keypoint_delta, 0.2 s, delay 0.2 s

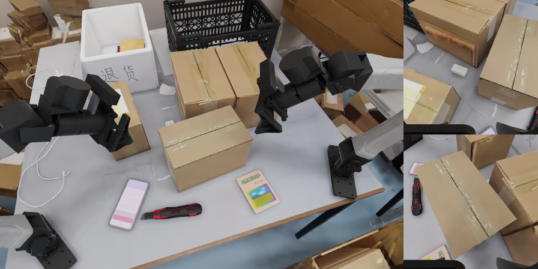R 165 538 433, -71 70 11, 12 -3 99, 74. L -223 531 380, 51 66 55, 72 2 -69, 69. Camera 766, 0 81 58, 100 0 0

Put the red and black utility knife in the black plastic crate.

R517498494533518481489505465 L511541463496510465541510467
